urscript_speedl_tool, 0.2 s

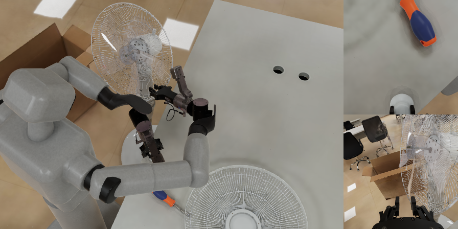R -72 1323 1050, -71 28 65, 70 26 66, 22. L -75 1459 822, 15 99 -2, -91 13 -40, 32. Camera 1505, 0 82 57, 100 0 0

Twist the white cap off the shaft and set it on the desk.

speedl(in_tool([0.000, 0.000, 0.000, 0.00, 0.00, 0.00]), a=5) # right
rq_move(177) # right
speedl(in_tool([-0.005, -0.005, -0.002, -0.03, -0.10, 0.03]), a=5) # left
rq_move(255) # left
